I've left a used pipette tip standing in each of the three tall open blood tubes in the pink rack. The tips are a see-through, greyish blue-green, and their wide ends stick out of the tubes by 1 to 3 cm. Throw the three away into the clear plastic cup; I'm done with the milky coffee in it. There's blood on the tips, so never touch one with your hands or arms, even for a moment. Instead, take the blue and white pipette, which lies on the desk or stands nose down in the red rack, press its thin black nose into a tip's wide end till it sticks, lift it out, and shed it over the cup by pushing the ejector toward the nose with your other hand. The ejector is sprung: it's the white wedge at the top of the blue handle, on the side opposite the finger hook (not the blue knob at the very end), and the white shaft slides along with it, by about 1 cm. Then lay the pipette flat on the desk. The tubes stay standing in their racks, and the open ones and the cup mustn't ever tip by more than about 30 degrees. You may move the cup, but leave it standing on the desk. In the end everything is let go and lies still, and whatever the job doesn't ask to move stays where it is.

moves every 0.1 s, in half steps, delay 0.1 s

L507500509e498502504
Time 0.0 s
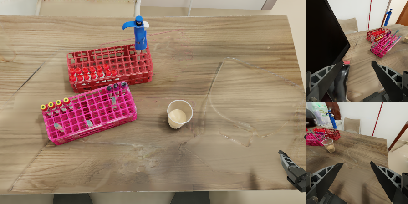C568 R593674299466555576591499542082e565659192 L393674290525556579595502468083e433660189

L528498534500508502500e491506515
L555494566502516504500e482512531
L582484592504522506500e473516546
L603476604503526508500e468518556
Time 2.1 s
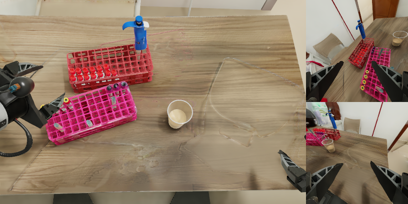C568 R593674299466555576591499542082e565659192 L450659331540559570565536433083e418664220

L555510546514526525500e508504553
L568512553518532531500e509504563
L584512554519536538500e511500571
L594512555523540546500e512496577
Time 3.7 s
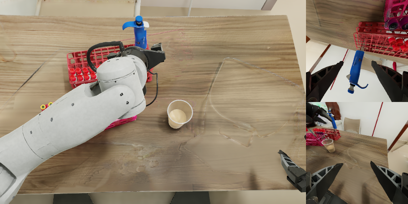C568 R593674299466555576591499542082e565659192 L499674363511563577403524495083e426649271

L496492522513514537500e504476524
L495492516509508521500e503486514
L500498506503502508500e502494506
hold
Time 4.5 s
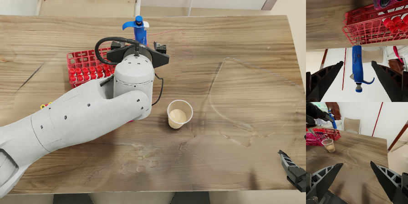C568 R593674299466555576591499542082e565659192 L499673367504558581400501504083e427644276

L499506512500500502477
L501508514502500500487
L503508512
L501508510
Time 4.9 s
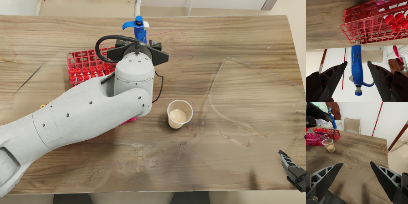C568 R593674299466555576591499542082e565659192 L498674370503558582400500504061e428644277

L501506510
L501504508
L503504508
L503502508500500502500
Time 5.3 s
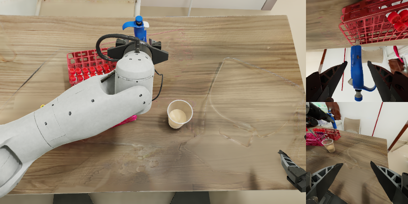C568 R593674299466555576591499542082e565659192 L498675371503558582400500504061e429644277

L501504508
L502504506
L502504506
L502502506
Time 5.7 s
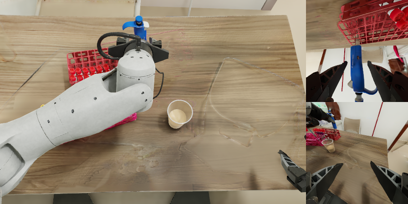C568 R593674299466555576591499542082e565659192 L498676373503558582400499504061e430643278

L501502508
L501504508
L504504506
L504504506
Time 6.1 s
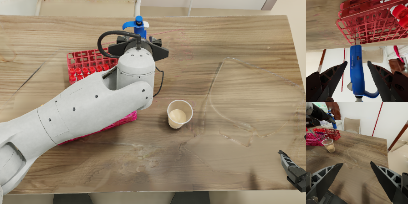C568 R593674299466555576591499542082e565659192 L499677374502558582400499504061e430643278

L502504506
L502504506
L502502504
hold
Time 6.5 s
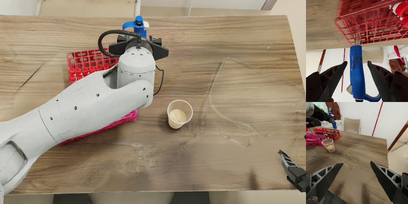C568 R593674299466555576591499542082e565659192 L499677375502558582400499504061e431643278

hold
hold
L500500500500500500460
L500500500500500500460
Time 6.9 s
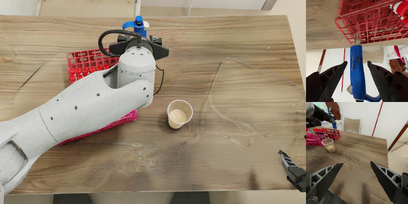C568 R593674299466555576591499542082e565659192 L499677375503558582400499504047e431643278

L500500500500500500460
L500500500500500500468
L500500500500500500468
L500500500500500500468
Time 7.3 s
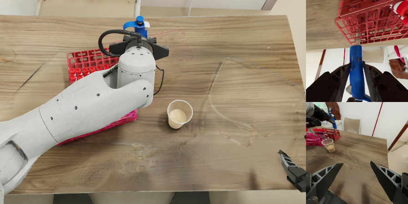C568 R593674299466555576591499542082e565659192 L499677375503558582400499504033e431643279

hold
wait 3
R500500500500500500460 L500488500
R500500500500500500460 L500476500
R500500500500500500460e518478477 L500466500
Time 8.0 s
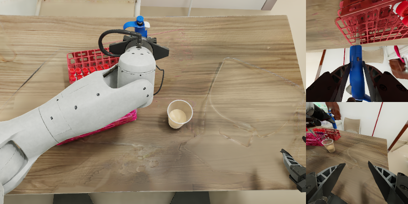C568 R593674299466555576591499542049e565658191 L499676375503558581400499504033e431643279

R500500500500500500460e524472470 L500464502
R498506496498498500463 L500466502
R498500500500500500480 L500470502
Re518478479 L500470502
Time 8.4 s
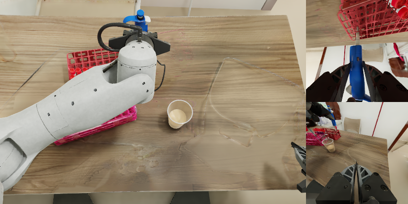C568 R593675298466556576591499542000e567656188 L499670375503558582400499504033e431641280

Re522472474 L500468500
R498502498 L500466502
L502468502
L500470502
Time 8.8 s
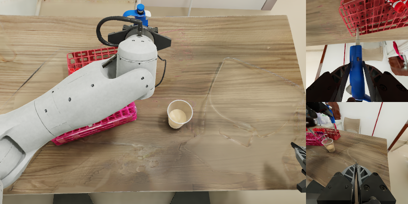C568 R593675298466556576591499542000e569653186 L499665375502558581400499504033e431640281

Re517480483 L502472500
Re517480483 L500478500
R500504498 L500480500
L500480500
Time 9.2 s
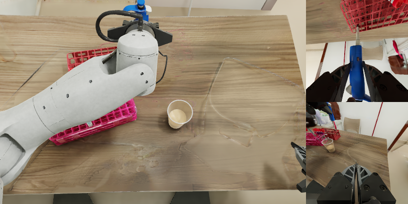C568 R593675298466556576591499542000e571651185 L499661375503558581400499504033e431639282

L500480502
L500482500
L500484500
L500484500
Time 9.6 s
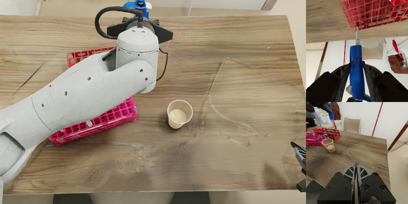C568 R593674299466555576591499542000e571651184 L499658375503558582400499504033e431638282

Re509490493 L500486502
Re509488493 L500486502
L500488500
L500488500
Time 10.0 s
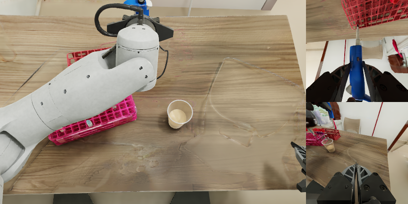C568 R593674299466556576591499542000e572650184 L499656375503558582400499504033e431637283

L500488500
L500488500
L500488500
L500488500
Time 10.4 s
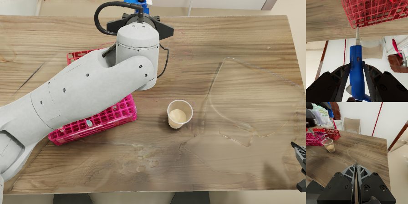C568 R593674299466555576591499542000e572650183 L499655375503558582400499504033e432637283

L500486500
L500486500
L500488500
L500492500
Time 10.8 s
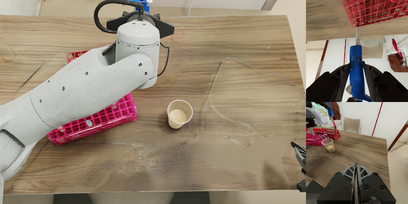C568 R593674299466555576591499542000e572650183 L499653375503558582400499504033e432636283

L500494500
L500494500
L500496502
L500498500
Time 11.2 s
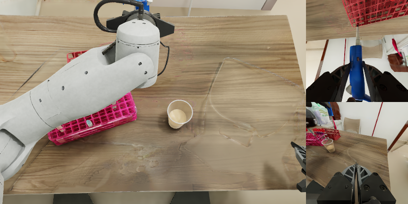C568 R593674299466555576591499542000e572650183 L499653375503558582400499504033e432636284

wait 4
L498498502502502500490e496500500
L496496504502504498490e488500497
L491492507504506496490e478500492
L487486509508510495490e467500490
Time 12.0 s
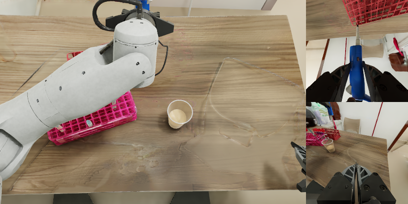C568 R593674299466555576591499542000e572650183 L499651376506556583400500507033e429636283

L483482507510514495490e455500485
L480478505512516495490e447498480
L478474502514520495490e442496476
L476472494516522495490e434494469
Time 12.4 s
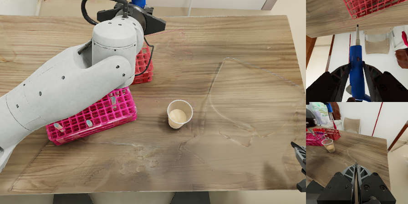C568 R593674299466555576591499542000e572650183 L497646377520547586402504520033e420635279

L475470486516524497490e430490465
L478470474514528501490e431486461
L477470464514530505490e429484455
L479474452514534507490e429480451
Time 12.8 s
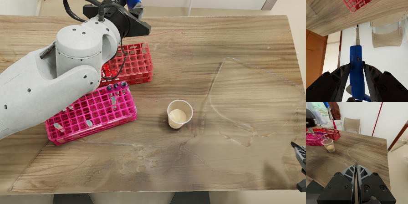C568 R593674299466555576591499542000e572650183 L494638372538538585409501541033e406633272

L482482441513534509490e430476445
L483488429509534511490e434472443
L486496419507536513490e438468441
L484504415505536516490e444464442
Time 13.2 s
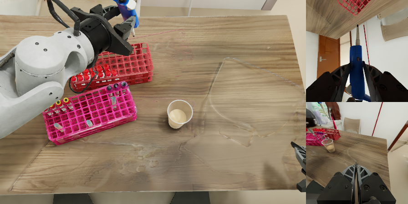C568 R593674299466555576591499542000e572650183 L493635357557535574423491564033e394627261

L485514409503534518490e450464442
L485518409501532520490e458464445
L485524407499530520490e464464447
L484526413497526520490e469464452
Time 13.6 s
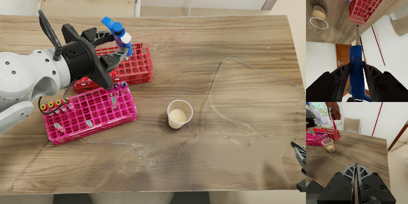C568 R593674299466555576591499542000e572650183 L491638338569543559443481580033e385620250

L484526419495524518490e475468456
L483524429495522516490e481472462
L484522443495516514490e484476469
L489518457495510510490e490482477
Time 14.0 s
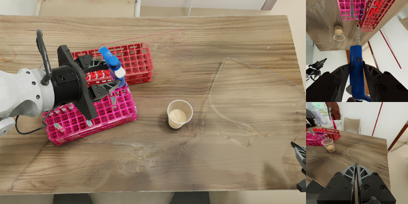C568 R593674299466555576591499542000e572650183 L488643323572553546459478589033e380615243

L494510473498506506490e495490488
L497506490e498496494
L498504498
hold
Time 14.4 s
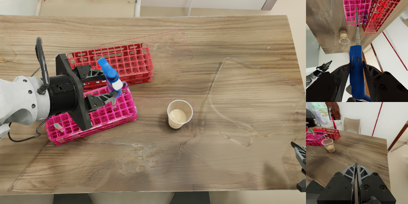C568 R593674299466555576591499542000e572650183 L487644320571555544462478590033e379613241

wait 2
R500498502e504498500
R500490506500496498500e516496505
R499480514500492496500e529492510
R496468522500488494500e545486515
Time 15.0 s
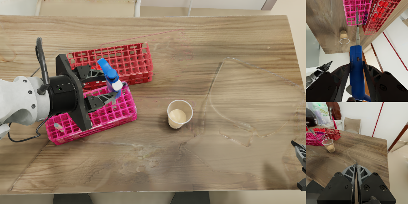C568 R593673300464556575590498544000e576648185 L487644320571555544462478590033e379613241

R496458528501484492500e559480522
R492448533501480490500e568474529
R487442537501478490500e576466536
R479436541499476488500e581458544
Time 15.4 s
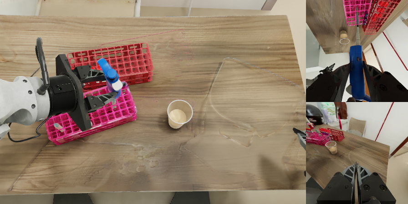C568 R590663307458558570582492556000e589643190 L487644320571555544462478590033e379613241

R471432542499472486500e582450552
R461428543499470484500e582442562
R451428541497468484500e577432570
R439428538495466484500e573424575
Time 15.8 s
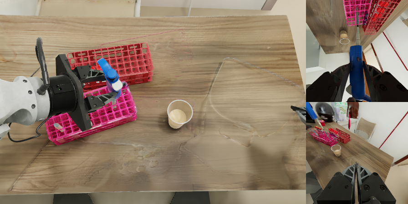C568 R582648315450563559567486573000e604631202 L487644320571555544462478590033e379613241

R431430533495466484500e562418583
R422434526493466481500e550414586
R414440520493468481500e540412589
R409446513493466481500e528410590
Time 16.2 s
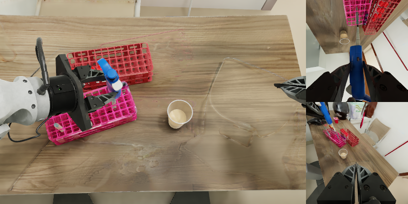C568 R566635321445572542545483587000e615614220 L487644320571555544462478590033e379613241

R407454505491468479500e515408591
R406460497489468479500e503410590
R407468489489470481500e492416586
R413478484489472483500e484424577
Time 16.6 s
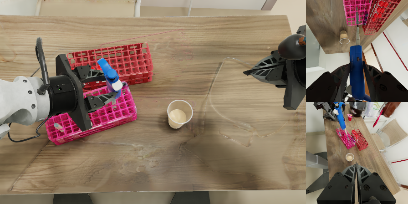C568 R546627321448582525522485596000e617596237 L487644320571555544462478590033e379613241

R419482478489474483500e477426569
R428486477491478483500e471434562
R435492477493480483500e470444554
R445494478493484487500e471454546
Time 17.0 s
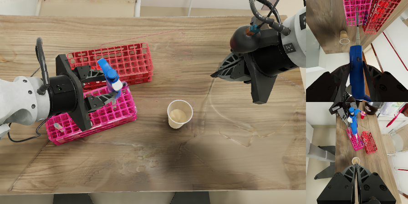C568 R531625316455589511504490599000e612583251 L487644320571555544462478590033e379613241

R457496479493488489500e475464534
R471498484497490492500e480474525
R481498491498494496500e489486513
R492496495e496494506
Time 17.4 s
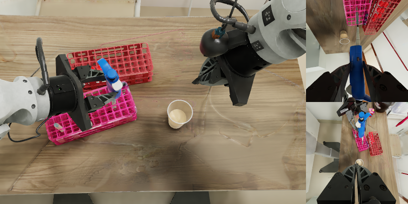C568 R524624313460592504496494600000e608577256 L487644320571555544462478590033e379613241

R498498500
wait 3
L500502500
L500506500
L500508502
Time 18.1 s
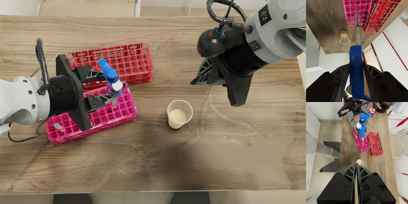C568 R524624313460592504496494600000e608577257 L487644320571555543462478590033e379613241

L500508502
L502506502
L502506502
L502504502
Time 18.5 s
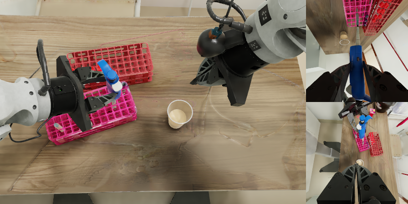C568 R524624313460592504496494600000e608577257 L487646320571555544462478590033e379613241

hold
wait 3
L500500502
L500502502
L500504502
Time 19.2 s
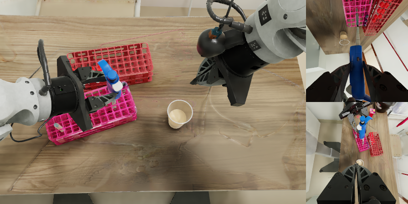C568 R524624313460592504496494600000e608577257 L487646321571555544462478590033e380614241

L502506500
L500508500
L500508500
L498506502
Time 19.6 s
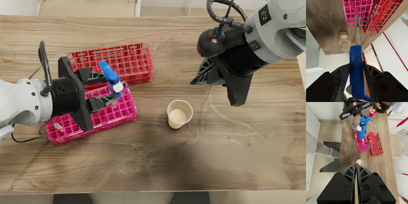C568 R524624313460592504496494600000e608577257 L488648320571555543462478590033e380614241

hold
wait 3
L500504500
L500506500
L500508502
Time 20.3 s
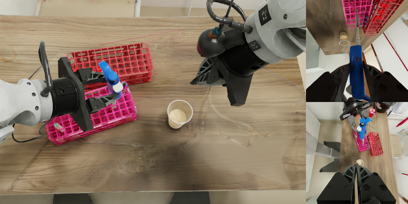C568 R524624313460592504496494600000e608577257 L488648321572555544462478590033e380614241

L498508502
L498510502
L498512502
L498510500
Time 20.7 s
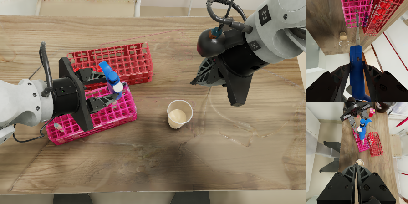C568 R524624313460592504496494600000e608577257 L487649321571555544462478590033e380615241

hold
L500492496
L500478494
L500470494
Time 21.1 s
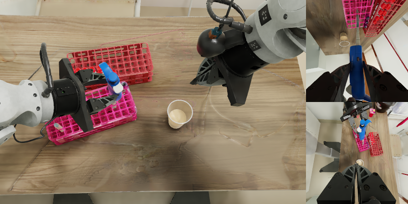C568 R524624313460592504496494600000e608577257 L487649320571555543462479590033e380614241

L502464496
L502464496
L502468496
L502470494
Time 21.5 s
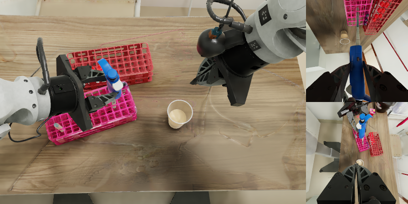C568 R524624313460592504496494600000e608577257 L488643320571555543462479590033e379613241

L502468494
L502464496
L502464496
L502464494
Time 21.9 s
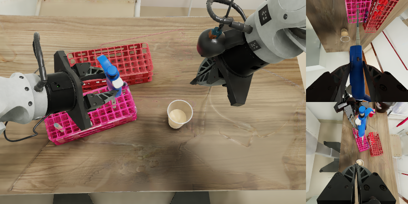C568 R524624313460592504496494600000e608577257 L488638318571555543462479590033e379612242

L502470494
L502480498
L500490500
L500494500
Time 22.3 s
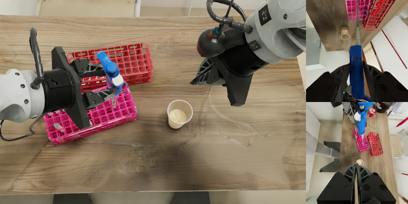C568 R524624313460592504496494600000e608577257 L488634318571555543462479590033e379611242

L502496500
L502496500
L500496500
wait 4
L518500503498500494490e505508512
L561500510491502479490e519528543
L609508514485504465490e538550577
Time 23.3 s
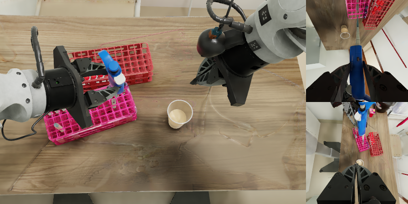C568 R524624313460592504496494600000e608577257 L493633319575551542461483590033e382614246

L638516508481504462490e555556592
L633526496480504470490e560548589
L593520491485504483490e546528561
L540510495492504495490e522512528
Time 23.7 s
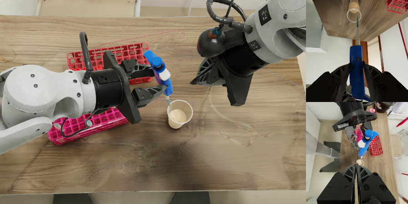C568 R524624313460592504496494600000e608577257 L517637319585539535461502592033e389622259

L510502501
hold
hold
hold
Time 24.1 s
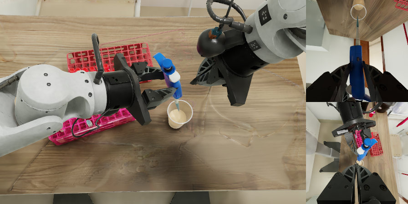C568 R524624313460592504496494600000e608577257 L518637319585539534462503592033e392623262

L504526504e504510500
L514574507e510524501
L518592499e514528499
L511560493e508518499
L504518494
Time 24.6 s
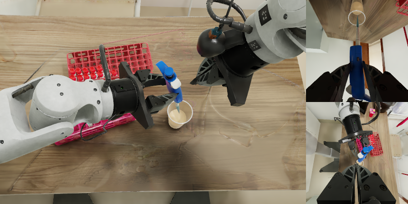C568 R524624313460592504496494600000e608577257 L520649321585539535461502592033e393626262

L502502498
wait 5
R487514507e495502512
R463544517e485506535
R457554517e483510539
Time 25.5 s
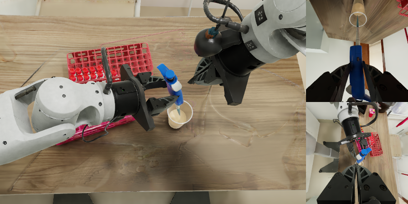C568 R522626314460591505496493600000e607577258 L521649320585539535461503592033e393627262

R476534502e490506521
R494510498
hold
hold
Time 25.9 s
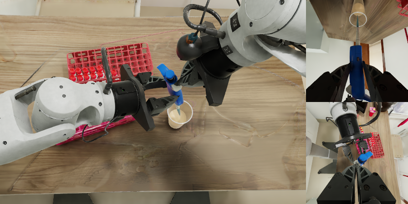C568 R518632315460592504496494600000e606578263 L521649320585539534461503592033e393627262

hold
R502512500e502506498
R508534501e506516498
R510542501e508518497
R506526498e504510498
R504512498 L502496498
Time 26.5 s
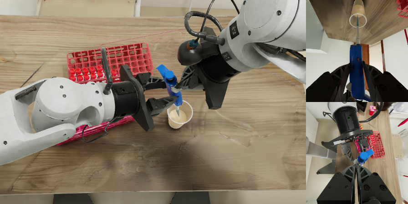C568 R518636316459591505496493600000e606580262 L520650320585540534461503592033e393627262

R504508498 L502494500
R504508498 L502494500
R504508500 L502494500
R502506500 L500496500
